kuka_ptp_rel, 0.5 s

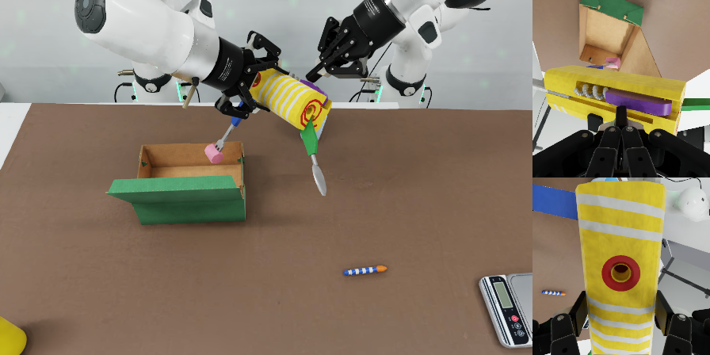R joints 7 9 12 -86 46 90 156, 491 -23 384, -32 66 -68, -55 45 70, 68. L joints 23 -17 -43 -105 -52 108 -120, 489 45 418, 10 -67 -73, 93 33 -17, 0. Camera 1064 -33 896, -59 -1 -81, -1 100 0

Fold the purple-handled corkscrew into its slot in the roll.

R: PTP_REL {A1 0.01, A2 -0.04, A3 0.00, A4 -0.06, A5 0.04, A6 0.02, A7 -0.01}
R: GRIP(28.0)
L: PTP_REL {A1 0.13, A2 0.13, A3 -0.27, A4 -0.23, A5 -0.32, A6 0.53, A7 0.19}
